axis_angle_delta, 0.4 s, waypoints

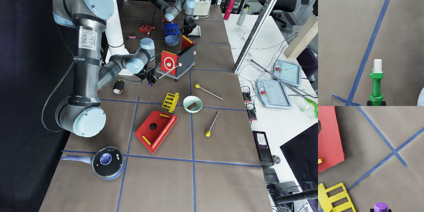R 304 -358 177, 4 3 -100, -76 65 -1, 19. L 562 354 73, 1 -1 -100, -94 -34 -1, 15. Camera 404 -1125 1024, -3 57 -82, 100 7 1

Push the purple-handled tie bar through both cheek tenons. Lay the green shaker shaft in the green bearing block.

right position: 0.5 0.6 0.2; rotation: 0.91 -0.20 -0.36 0.3; gripper: 0.0
left position: 0.0 0.0 0.0; rotation: -0.41 0.13 -0.90 0.1; gripper: 0.0
